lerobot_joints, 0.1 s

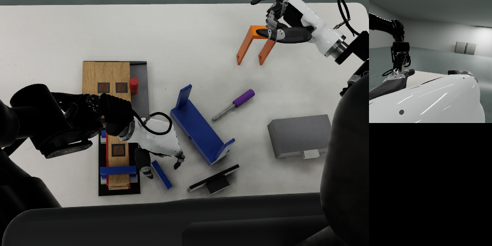R joints 38 -28 45 73 -53 12 17, 474 -75 311, -9 98 15, 99 7 12, 57, tips -36 106 225, -28 178 203, -40 120 159, -60 125 150, -80 130 142. L joints -70 33 26 -86 103 8 -28, 242 94 47, -58 -20 -79, 33 -94 0, 52, tips 36 109 226, 29 177 207, 41 123 159, 61 128 151, 82 134 144. Camera 5 181 879, 39 -16 -91, -6 -99 14
{"right_j1.pos": 38.0, "right_j2.pos": -28.2, "right_j3.pos": 44.9, "right_j4.pos": 72.9, "right_j5.pos": -53.5, "right_j6.pos": 12.4, "right_j7.pos": 17.2, "right_grip.pos": 59, "right_thumb_x.pos": -35.6, "right_thumb_y.pos": 106.2, "right_thumb_z.pos": 224.8, "right_index_x.pos": -27.9, "right_index_y.pos": 178.0, "right_index_z.pos": 203.2, "right_middle_x.pos": -39.6, "right_middle_y.pos": 120.0, "right_middle_z.pos": 158.7, "right_ring_x.pos": -60.1, "right_ring_y.pos": 125.1, "right_ring_z.pos": 150.1, "right_little_x.pos": -80.3, "right_little_y.pos": 130.0, "right_little_z.pos": 142.2, "left_j1.pos": -70.4, "left_j2.pos": 32.9, "left_j3.pos": 25.8, "left_j4.pos": -85.6, "left_j5.pos": 102.7, "left_j6.pos": 8.4, "left_j7.pos": -27.6, "left_grip.pos": 55, "left_thumb_x.pos": 35.7, "left_thumb_y.pos": 109.0, "left_thumb_z.pos": 225.6, "left_index_x.pos": 29.5, "left_index_y.pos": 177.4, "left_index_z.pos": 206.8, "left_middle_x.pos": 40.9, "left_middle_y.pos": 122.6, "left_middle_z.pos": 159.0, "left_ring_x.pos": 61.3, "left_ring_y.pos": 127.7, "left_ring_z.pos": 150.8, "left_little_x.pos": 81.6, "left_little_y.pos": 134.4, "left_little_z.pos": 144.4}

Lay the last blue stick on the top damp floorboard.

{"right_j1.pos": 38.0, "right_j2.pos": -28.2, "right_j3.pos": 44.9, "right_j4.pos": 72.9, "right_j5.pos": -53.5, "right_j6.pos": 12.4, "right_j7.pos": 17.2, "right_grip.pos": 64, "right_thumb_x.pos": -35.6, "right_thumb_y.pos": 106.9, "right_thumb_z.pos": 224.7, "right_index_x.pos": -28.1, "right_index_y.pos": 177.1, "right_index_z.pos": 203.4, "right_middle_x.pos": -39.5, "right_middle_y.pos": 120.0, "right_middle_z.pos": 158.6, "right_ring_x.pos": -60.1, "right_ring_y.pos": 125.1, "right_ring_z.pos": 150.1, "right_little_x.pos": -80.2, "right_little_y.pos": 129.9, "right_little_z.pos": 142.1, "left_j1.pos": -69.0, "left_j2.pos": 30.8, "left_j3.pos": 26.6, "left_j4.pos": -82.9, "left_j5.pos": 103.4, "left_j6.pos": 10.3, "left_j7.pos": -27.8, "left_grip.pos": 49, "left_thumb_x.pos": 35.8, "left_thumb_y.pos": 110.9, "left_thumb_z.pos": 225.3, "left_index_x.pos": 29.9, "left_index_y.pos": 175.8, "left_index_z.pos": 207.0, "left_middle_x.pos": 40.9, "left_middle_y.pos": 122.6, "left_middle_z.pos": 159.0, "left_ring_x.pos": 61.3, "left_ring_y.pos": 127.7, "left_ring_z.pos": 150.8, "left_little_x.pos": 81.6, "left_little_y.pos": 134.4, "left_little_z.pos": 144.4}
